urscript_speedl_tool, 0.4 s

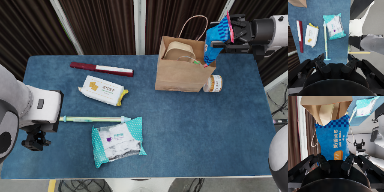R 226 489 418, -97 20 10, -11 -4 -99, 68. L -264 553 138, -2 100 0, -1 0 -100, 85. Camera 869, 1 92 39, 100 -1 0

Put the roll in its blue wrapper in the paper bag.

speedl(in_tool([0.013, -0.021, 0.019, 0.00, -0.09, 0.02]), a=5) # right
rq_move(52) # right
speedl(in_tool([0.000, 0.000, 0.000, 0.00, 0.00, 0.00]), a=5) # left
rq_move(0) # left
